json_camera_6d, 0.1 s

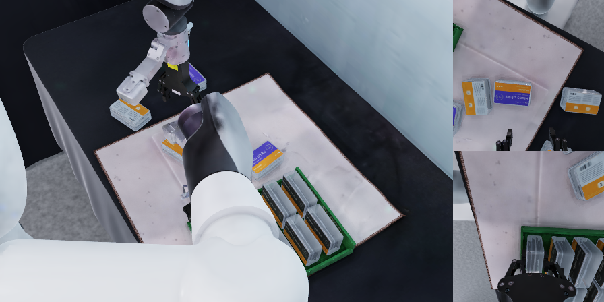R -36 132 1002, -1 62 79, 88 -36 29, 29. L -101 -108 1143, 1 61 79, -86 -40 31, 69. Camera 932, 0 -61 -79
{"right": {"position": [-0.036, 0.132, 1.002], "rotation": [-0.467, -0.699, 0.542, 0.884, -0.364, 0.293], "gripper": 0.029}, "left": {"position": [-0.101, -0.108, 1.143], "rotation": [-0.510, 0.686, -0.519, -0.860, -0.403, 0.313], "gripper": 0.069}}

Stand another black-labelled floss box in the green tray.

{"right": {"position": [-0.038, 0.134, 1.004], "rotation": [-0.466, -0.700, 0.541, 0.885, -0.362, 0.294], "gripper": 0.044}, "left": {"position": [-0.098, -0.104, 1.140], "rotation": [-0.625, 0.648, -0.435, -0.779, -0.473, 0.412], "gripper": 0.069}}
